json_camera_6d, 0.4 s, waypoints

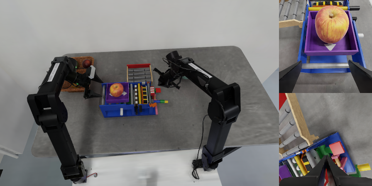R 111 -48 911, -42 31 86, 79 59 17, 0. L -210 -22 864, 70 36 62, 5 83 -55, 85. Camera 865, -1 -57 -82
{"right": {"position": [0.111, -0.048, 0.911], "rotation": [0.453, -0.746, 0.488, 0.788, 0.591, 0.172], "gripper": 0.000}, "left": {"position": [-0.210, -0.022, 0.864], "rotation": [0.713, -0.415, -0.565, 0.052, 0.835, -0.548], "gripper": 0.085}}

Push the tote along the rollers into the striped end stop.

{"right": {"position": [0.111, -0.048, 0.911], "rotation": [0.453, -0.746, 0.488, 0.788, 0.591, 0.172], "gripper": 0.000}, "left": {"position": [-0.206, -0.008, 0.871], "rotation": [0.697, -0.441, -0.565, 0.051, 0.817, -0.575], "gripper": 0.085}}
